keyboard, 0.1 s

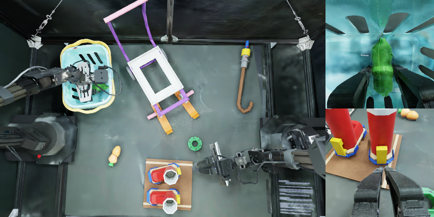R 109 797 -107, -91 34 -23, -24 0 97, 0. L -289 835 213, 26 97 3, 15 -1 -99, 29. Camera 866, -1 99 15, 100 1 0

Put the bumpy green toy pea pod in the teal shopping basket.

L> f1 x29
